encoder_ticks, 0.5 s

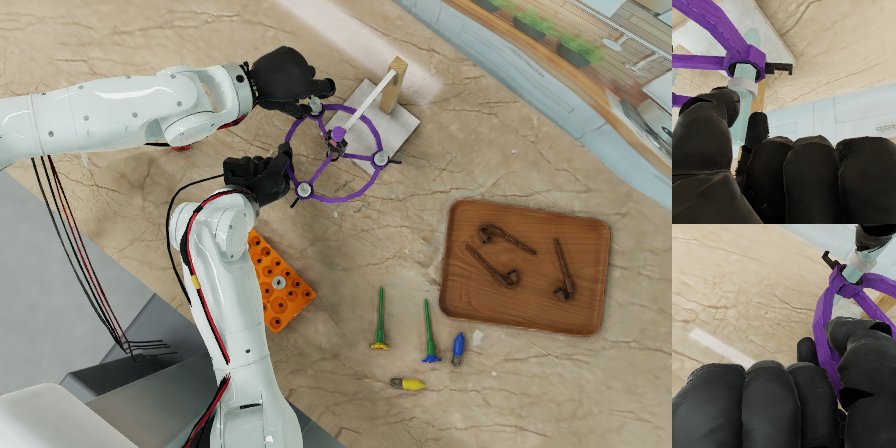R joints -66 -99 39 -74 83 -22 -72, 507 93 106, 100 1 -5, 5 -22 97, 12, tips -22 -121 185, -7 -145 193, -24 -119 109, -11 -114 98, 0 -120 88. L joints 29 -48 -7 -80 17 11 -7, 589 93 155, 2 -46 -89, 100 -1 2, 11, tips -33 141 198, -27 153 190, -32 128 106, -16 126 95, -5 130 83. Camera 352 -123 1292, 9 6 -99, 61 -79 0
1295,926,2494,1204,2997,1799,1231,12,-22,-121,185,-7,-145,193,-24,-119,109,-11,-114,98,0,-120,88,2373,1497,1966,1136,2238,2172,1973,11,-33,141,198,-27,153,190,-32,128,106,-16,126,95,-5,130,83

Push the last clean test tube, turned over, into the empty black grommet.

1295,926,2494,1204,2997,1799,1231,0,-22,-121,185,-7,-145,193,-24,-119,109,-11,-114,98,0,-120,88,2387,1487,1973,1162,2242,2164,1989,0,-33,141,198,-27,153,189,-32,128,106,-16,126,95,-5,130,83
